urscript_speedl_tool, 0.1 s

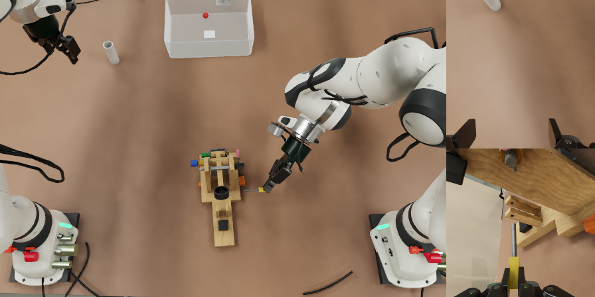R 122 1045 357, -58 43 -69, -3 84 55, 12. L -456 823 667, 0 100 0, 91 0 -42, 78. Camera 1154, -1 91 42, 100 1 0

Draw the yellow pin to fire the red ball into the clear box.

speedl(in_tool([-0.002, 0.003, -0.031, 0.00, 0.00, 0.00]), a=5) # right
rq_move(255) # right
speedl(in_tool([0.000, 0.000, 0.000, 0.00, 0.00, 0.00]), a=5) # left
rq_move(32) # left
